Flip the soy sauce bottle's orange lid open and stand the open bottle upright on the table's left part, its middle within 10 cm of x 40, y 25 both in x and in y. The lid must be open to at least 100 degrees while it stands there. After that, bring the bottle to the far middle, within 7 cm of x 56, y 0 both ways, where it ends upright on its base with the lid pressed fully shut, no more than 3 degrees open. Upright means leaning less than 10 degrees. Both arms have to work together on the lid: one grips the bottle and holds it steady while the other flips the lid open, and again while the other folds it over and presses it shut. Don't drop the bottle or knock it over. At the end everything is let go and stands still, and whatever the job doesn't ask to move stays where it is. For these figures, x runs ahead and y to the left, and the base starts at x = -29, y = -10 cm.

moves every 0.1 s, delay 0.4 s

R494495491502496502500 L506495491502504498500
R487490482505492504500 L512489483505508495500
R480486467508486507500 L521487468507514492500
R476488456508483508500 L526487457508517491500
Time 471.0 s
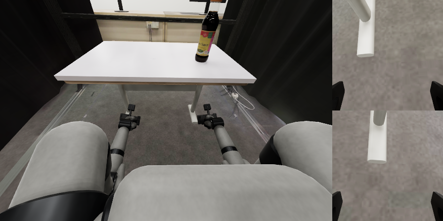C546 R576660387510569572598483502089e568605268 L433659382485566573597522500089e447606264

R477487451509482508500 L525484453509518491500
R477485453509482508500 L526483454509519490500
R475483453509481509500 L528481455509519490500
R473483453509481509500 L527481455509519490500
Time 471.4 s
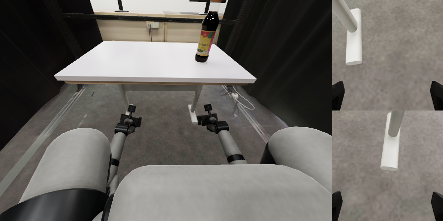C546 R569652378492560579598490517089e573607255 L442652373504559581598514485089e443607251

R474483453510481509500 L529482455509519490500
R472483453510481509500 L528481455509518490500
R474482453509482509500 L529480455509518490500
R473481453509481509500 L528479455509519490500
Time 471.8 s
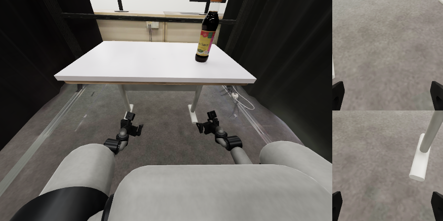C546 R560643361465545582591497541089e580605235 L453643356533544584592505461089e438605230

R476482458509483508500 L524482460508517491500
R478485462507485507500 L522483465507515492500
R484489473505489505500e507490486 L515487475506510495500e493490489
R489492481504493503500e508491492 L509491484504507496500e492492494
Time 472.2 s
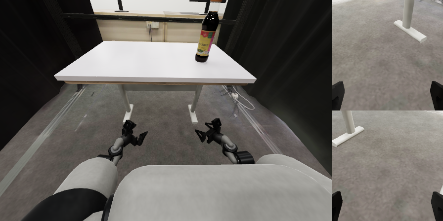C546 R551634344439527575578500563089e582601221 L465634339559526576579500439089e437600216

R494497490502496501500 L504496493502503498500
R497501494 L500498498
R498501497
R498500498
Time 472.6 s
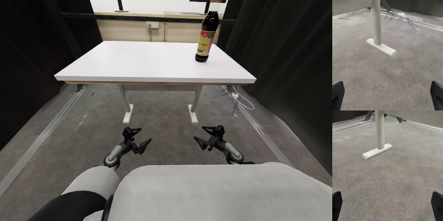C546 R545628333427515567567499574089e583598214 L472629329572515567568499427089e436597210

R498500498
R498500498
R498500498
R499500498
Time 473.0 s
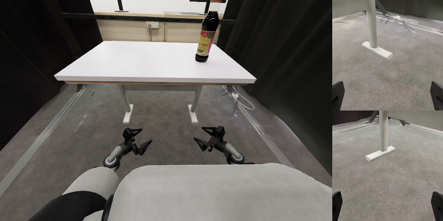C546 R544628333426515566566499575089e584597214 L473629328573513567568499426089e435596209

hold
hold
hold
R500493500e500493500 L500493500e499493500
R500486500e500486500 L500486500e499486500
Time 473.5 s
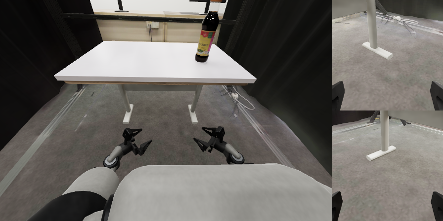C546 R544629332426515565566500575089e584597214 L472629328573513567568500426089e435596209

R500480500e500480500 L500480500e499480500
R500478500e500478500 L500477500e500478500
R500477500e500478500 L500477500e500478500
R500478500e500478500 L500477500e499478500
R500478500e500478500 L501477500e499478501
